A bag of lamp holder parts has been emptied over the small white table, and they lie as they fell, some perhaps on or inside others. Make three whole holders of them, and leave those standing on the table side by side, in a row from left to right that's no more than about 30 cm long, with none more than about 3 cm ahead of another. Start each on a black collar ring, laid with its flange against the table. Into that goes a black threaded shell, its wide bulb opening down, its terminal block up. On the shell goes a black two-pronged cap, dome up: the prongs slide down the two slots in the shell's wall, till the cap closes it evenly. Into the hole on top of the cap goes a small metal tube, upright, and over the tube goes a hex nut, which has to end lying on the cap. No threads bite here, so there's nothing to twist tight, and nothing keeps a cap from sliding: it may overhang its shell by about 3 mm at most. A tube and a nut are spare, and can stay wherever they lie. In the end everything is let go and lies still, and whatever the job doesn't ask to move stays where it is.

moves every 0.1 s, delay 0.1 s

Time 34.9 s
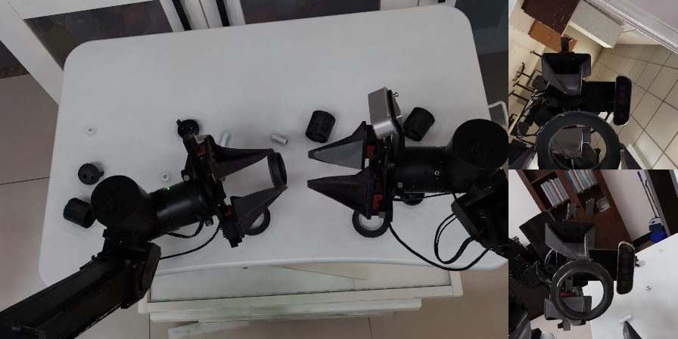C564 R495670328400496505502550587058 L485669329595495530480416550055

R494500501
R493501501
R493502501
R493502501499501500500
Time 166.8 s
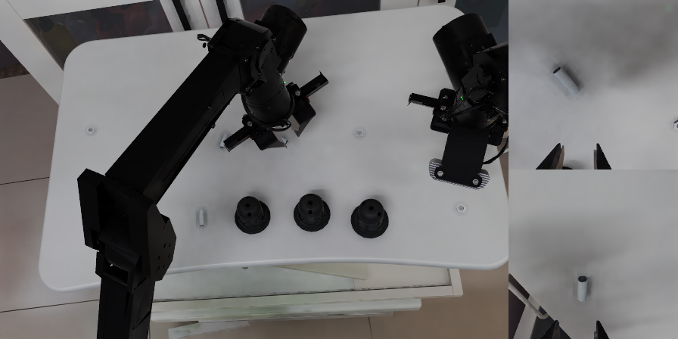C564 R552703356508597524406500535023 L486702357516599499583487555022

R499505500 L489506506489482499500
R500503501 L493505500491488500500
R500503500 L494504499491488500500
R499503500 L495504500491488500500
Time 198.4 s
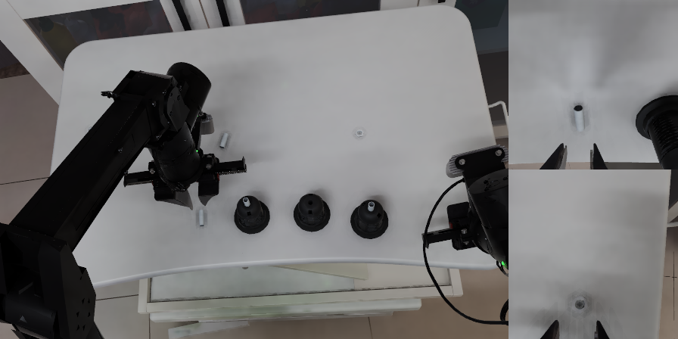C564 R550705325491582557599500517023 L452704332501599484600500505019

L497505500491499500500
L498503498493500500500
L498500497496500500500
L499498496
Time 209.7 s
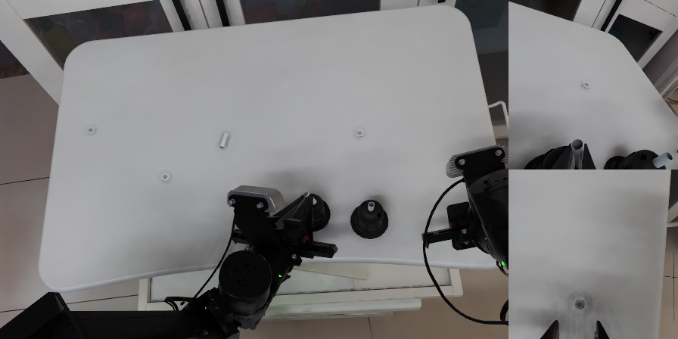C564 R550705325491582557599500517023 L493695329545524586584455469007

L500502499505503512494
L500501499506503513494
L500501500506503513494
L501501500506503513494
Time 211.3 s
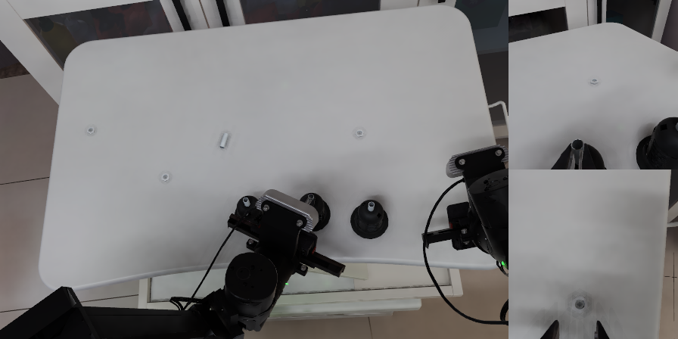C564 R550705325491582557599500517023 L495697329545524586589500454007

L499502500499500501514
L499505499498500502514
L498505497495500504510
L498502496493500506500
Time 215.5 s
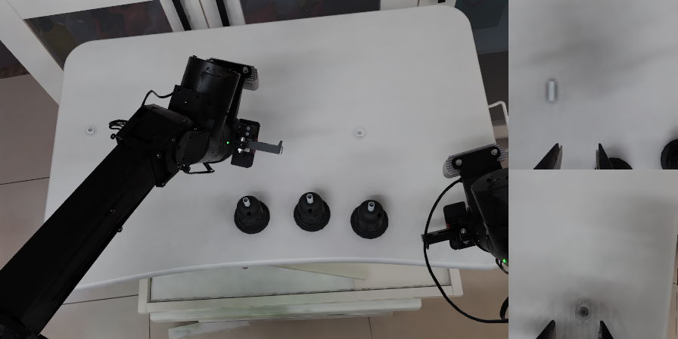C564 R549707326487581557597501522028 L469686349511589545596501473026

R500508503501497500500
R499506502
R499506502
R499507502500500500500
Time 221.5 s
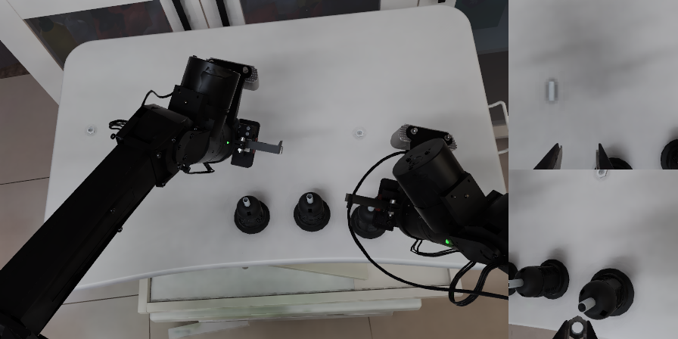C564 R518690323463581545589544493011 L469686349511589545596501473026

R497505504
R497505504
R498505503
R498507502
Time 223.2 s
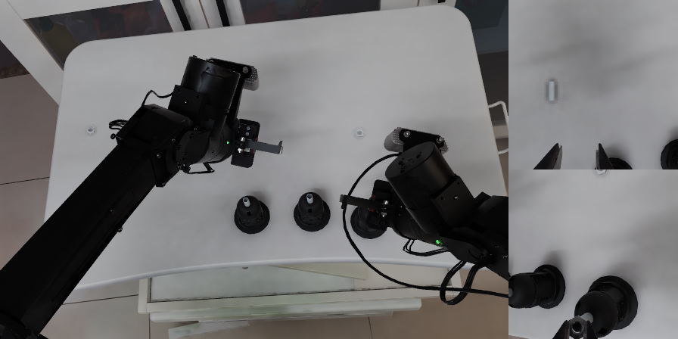C564 R516695325463581545590544495011 L469686349511589545596501473026

R498501499507486492490
R499500500507485491490
R500500501507485491490
R500501501507485491490
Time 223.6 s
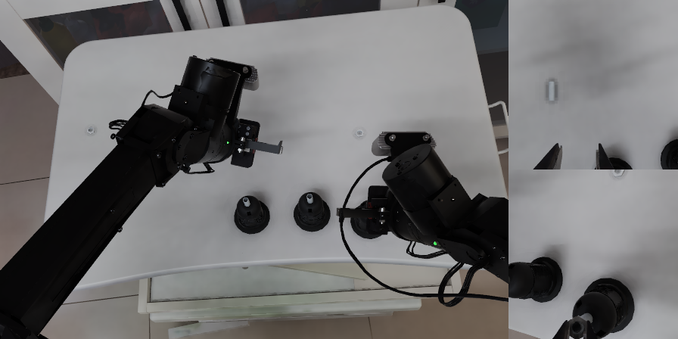C564 R516695325463581545593536511011 L469686349511589545596501473026

R500501500507485491490
R500501500508484491490
R500501500508484491490
R499501500508484491490
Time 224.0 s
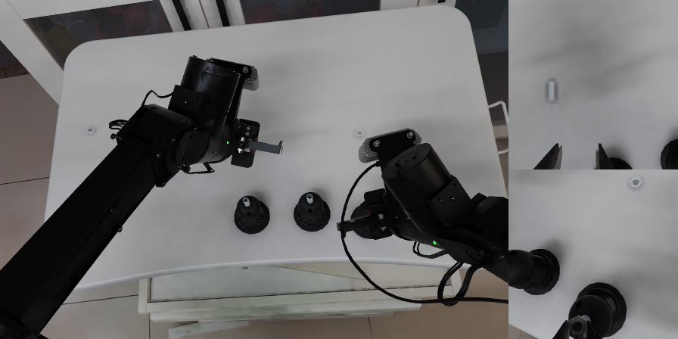C564 R516695325463581545592525531011 L469686349511589545596501473026

R499501500507484491490
R500502500507484490490
R500503500508484490490
R500502500508484491490
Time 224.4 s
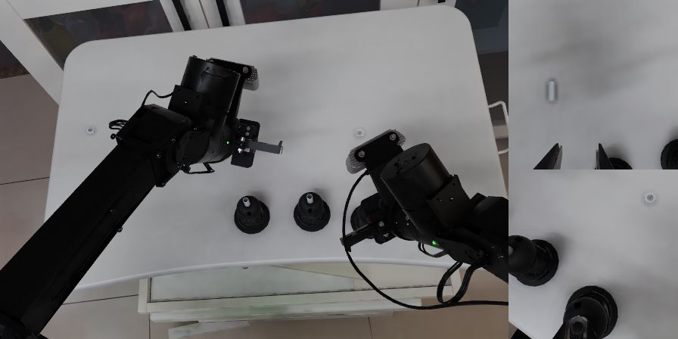C564 R515695325463581545585510552011 L469686349511589545596501473026

R500503500506487492490
R500503500505489493490
R500503500503494496490
R500502500501497498490
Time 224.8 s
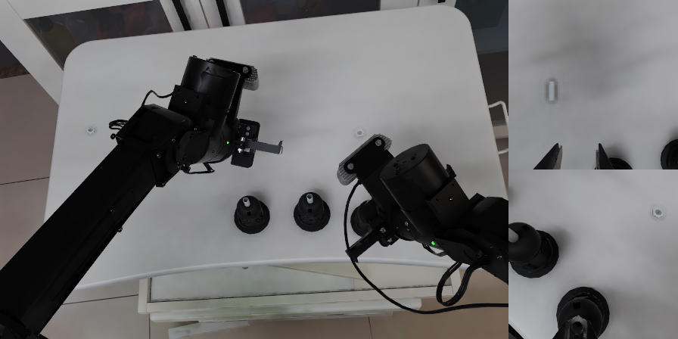C564 R515695325463581545578501563011 L469686349511589545596501473026

R500502500
R500502499
R500502499
R500502499
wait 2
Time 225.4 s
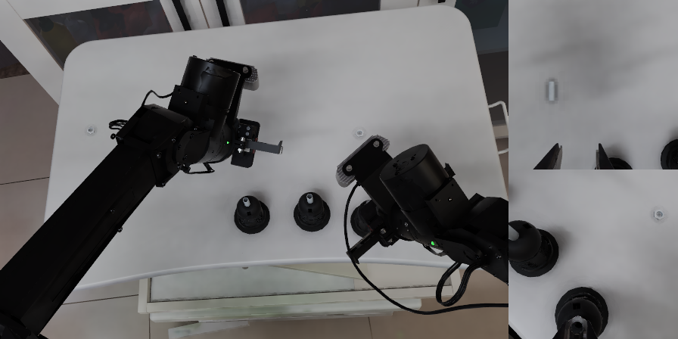C564 R515696325463581545578500563011 L469686349511589545596501473026

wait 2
R500502500 L497501500500499500500
R500504501 L494502499500498500500
R500505500 L487504498500496500500
R500505501 L483505496501496500500
R500503501 L478505496501496499500
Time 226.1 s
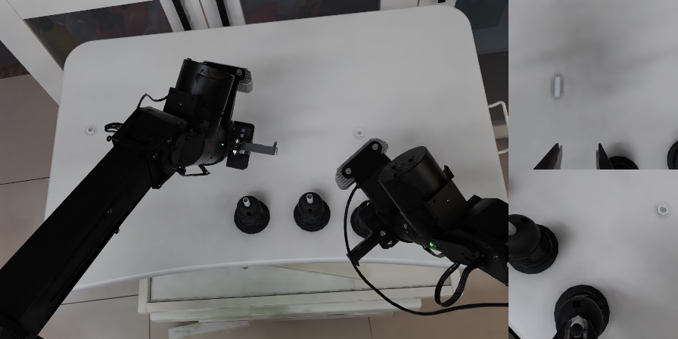C564 R516698325464582544577500563011 L465688348510589545597501476026

L476506495501496499500
R500500501501500500514 L476507496501496500500
R501500501500500500514 L478508496501496500500
R502495499500501500511 L479508496501496500500
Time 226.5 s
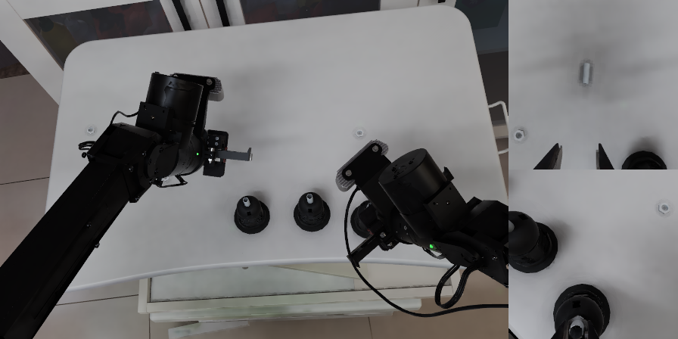C564 R516698325464582544577500564022 L455691347507589546599501483026

R503490498499501499500 L480508496501497500500
R514481495499503499500 L482507497501497500500
R523474493500505500500 L484507498501497500500
R519481495500504500500 L491505499
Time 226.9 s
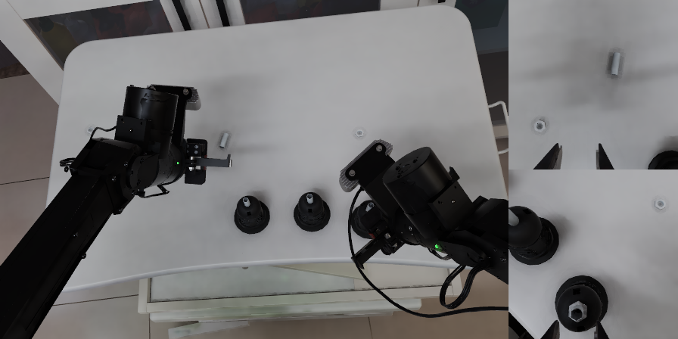C564 R519693322465583544578500563023 L448694346504589546599501489026

R523488495500504501500 L491505499501498500500
R530490492500505501500 L489506499501497500500
R534490490500506501519 L487507498501496500500
R531493490500505500519 L487508499501496500500
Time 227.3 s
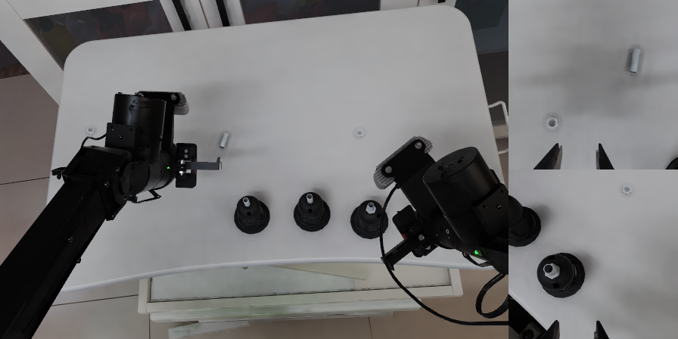C564 R528689320467582547582500558027 L444696345503589546600501492026

R529498490500505500526 L488507500501496500500
R527498490500505500517 L489507500501495500500
R523498492499505500524 L491507500501495500500
R521499493499505500516 L491508500501495500500
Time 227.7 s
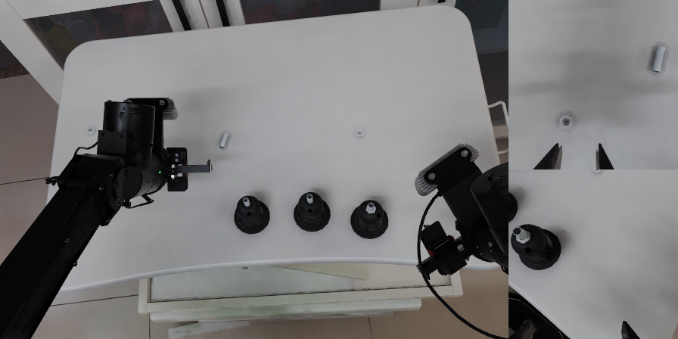C564 R539687316471582549586499552060 L440699345500589547600501497026

R513500495499503500508 L494505501501497500500
R511500495500503500514 L495505501500497500500
R512500496500503501513 L495506501500496500500
R511500497500503501507 L495506500500497501500
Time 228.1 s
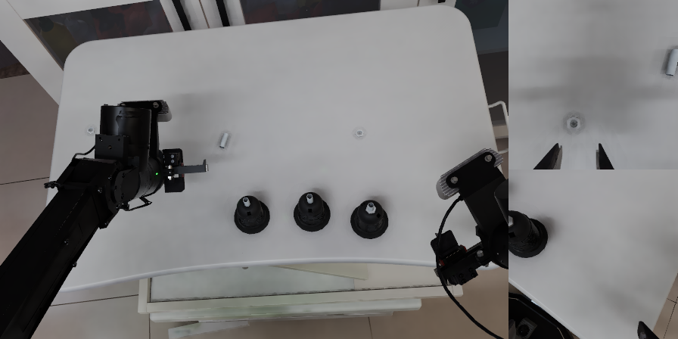C564 R545687314474582551588499547083 L438701345499588547600501502026

R509500497499503500500 L496506500500497501500
R507500497499503500500 L497506501500497500500
R508500497500503500500 L497506501500496500500
R507500498 L497505500500497500500
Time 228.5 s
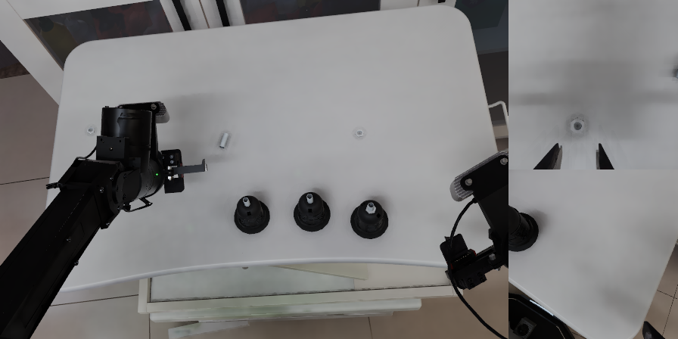C564 R547687313475582551589499545084 L437702346497588547600501505026

R507500498500504501500 L497506500
R508500498500504501500 L498507500500497501500
R508500498500504500500 L499507500499497501500
R506500499500503500500 L498504500
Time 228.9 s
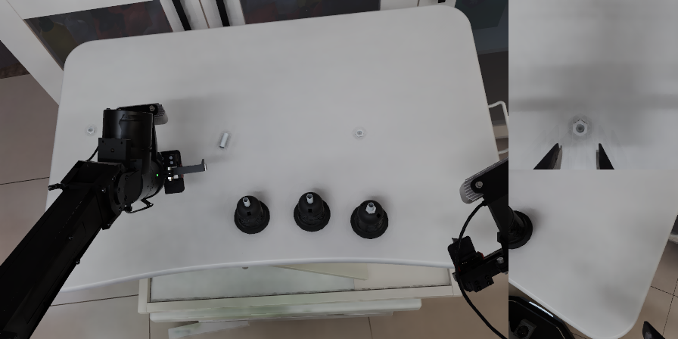C564 R550687312476582553591499542084 L436704346495588546600501508026

R503501500 L499502500
hold
hold
hold
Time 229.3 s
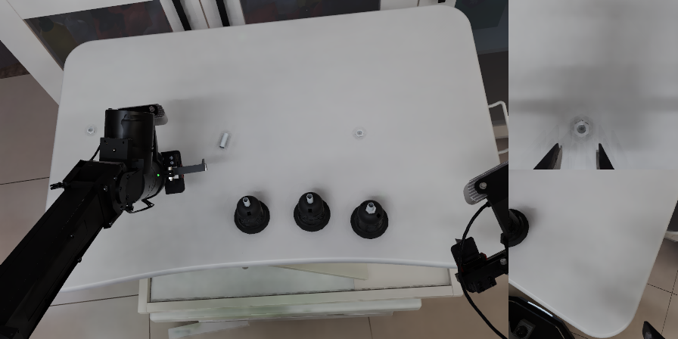C564 R550687312477582553591499542084 L436705346495589546600501509026

hold
hold
L501504501501501500500
L501506502
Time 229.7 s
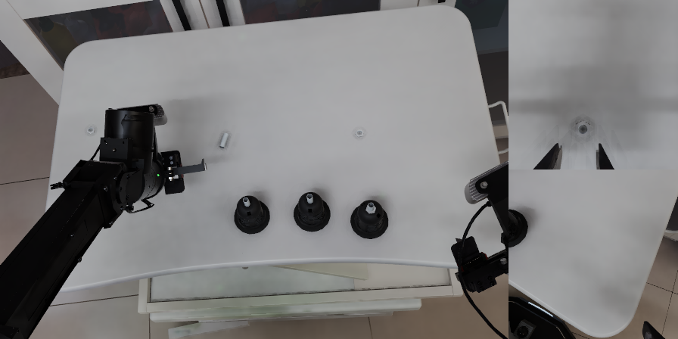C564 R551687312477582553591500541084 L436705346494588546600501509026

L501507502501502500500
L500507502
L501508502
L501508502
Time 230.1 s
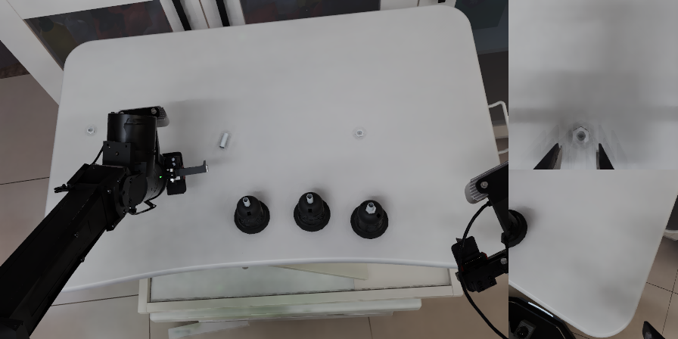C564 R551687312477582553591500540084 L436708347495588547600501509026

L501506501
L501506501
L501507501
L501509501
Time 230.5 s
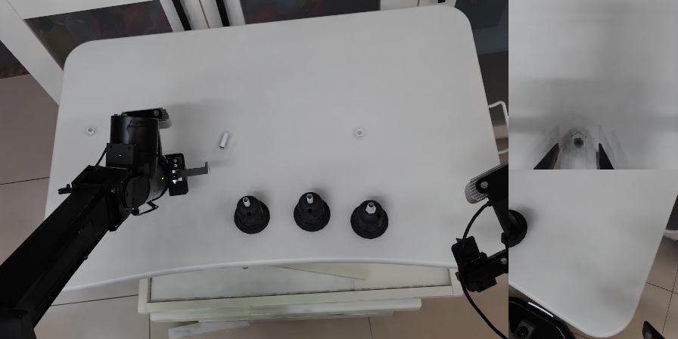C564 R551687312477582553591500540084 L436710347495588547600501509026

L500507501
L500505500
L500504500
L501504499
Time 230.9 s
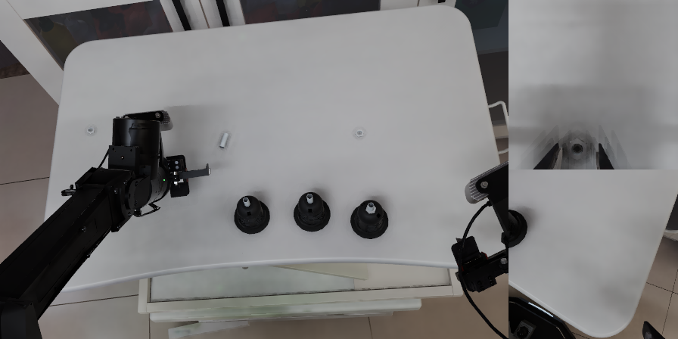C564 R551687312477582553591500540084 L436712348495588547600501509026

L501503499499501499500
hold
hold
L501501499499501500492
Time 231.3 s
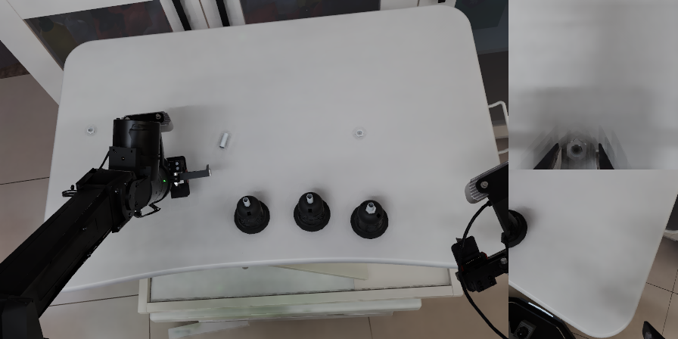C564 R551687312477582553591500540084 L436713348495588547600501508026

L501500499499501500492
L500500499499501500477
L500500499499501500481
L500500500500501500490
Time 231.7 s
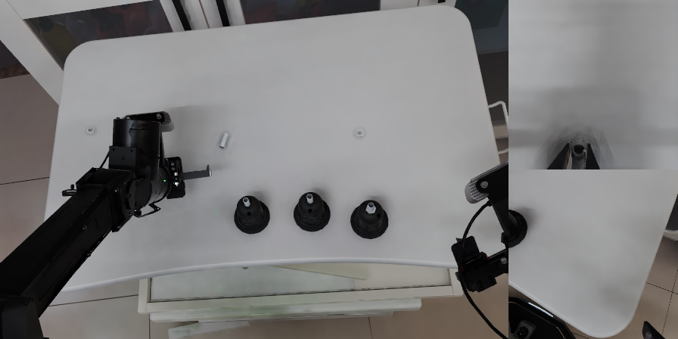C564 R551687312477582553591500540084 L436713347496588547600501507011

L500500500500500500490
L500500500500500500490
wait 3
L500496497499498499490
L500491494498495498490
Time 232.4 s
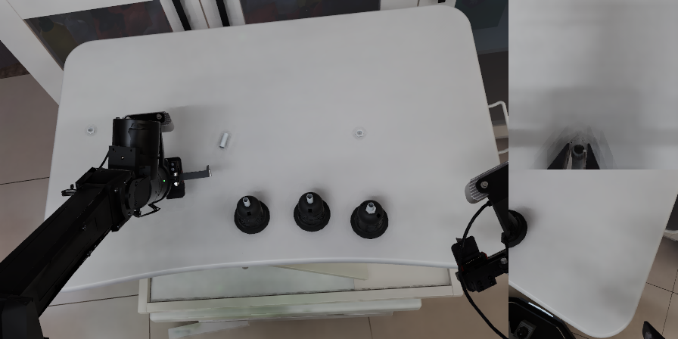C564 R551687312477582553591500540084 L436713347496589546600501507011

L507480489498489495490
L515470487500485493490
L525468483501483492490
L529471481501482492490
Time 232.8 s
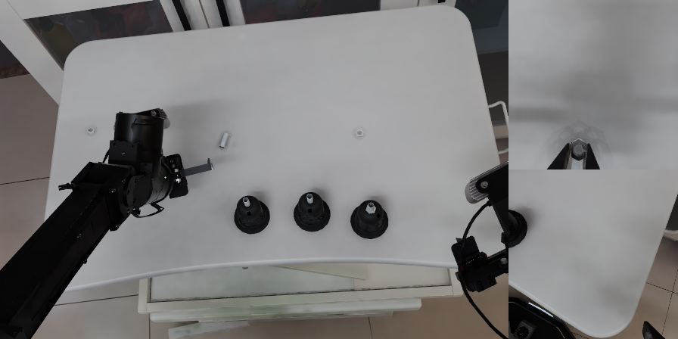C564 R551687312477582553591500540084 L441703343496590544597494521011

L530476481501483491490
L528479482502483491490
L525482484502483491490
L523484486502483492490
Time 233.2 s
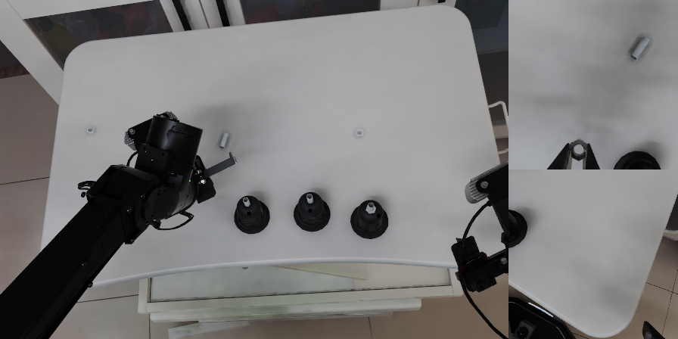C564 R551687312477582553591500540084 L453696335498590544591483538011

L520486488501482492490
L519487489501483491490
L517489490502483491490
L516490490502483492490
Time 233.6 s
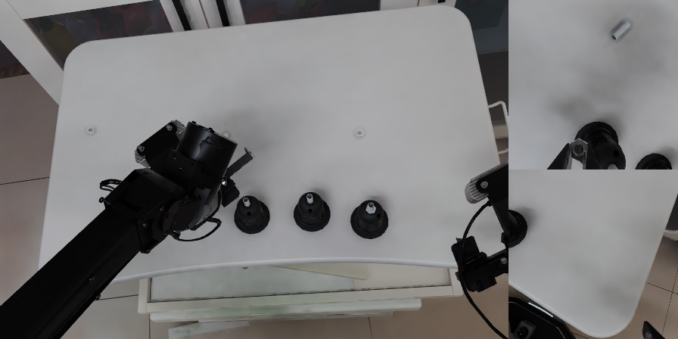C564 R551687312477582553591500540084 L461692331499590544581475553011

L514491492502483492490
L511492493502484492490
L506495496501489495490
L505495497501490496490
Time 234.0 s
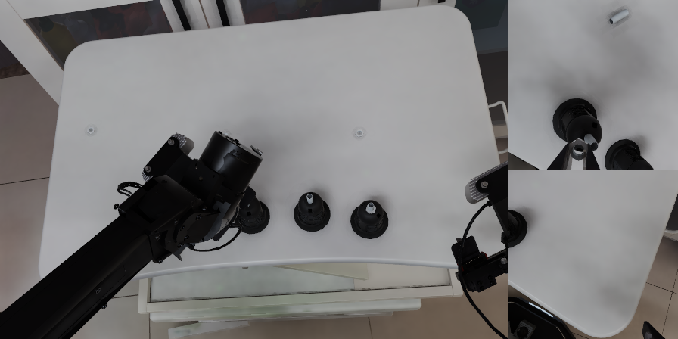C564 R551687312477582553591500540084 L467689328500589545566466567011

L505495498502490496490
L505497497501490495490
L502498498501493497490
L503498498501493497490
